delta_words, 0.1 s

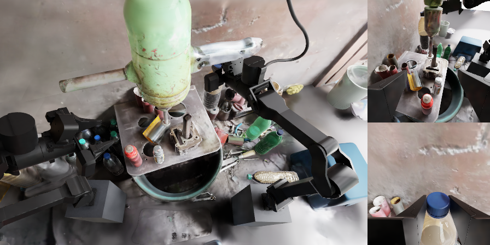R 135 528 539, -46 26 85, 88 0 48, 25. L -207 490 246, 73 43 54, 60 -1 -80, 72. Camera 835, 2 87 50, 100 -2 0

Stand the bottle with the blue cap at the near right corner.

R left 1 up 5 near 1 tipaway 1 close 25 L right 0 tipaway 0 open 1
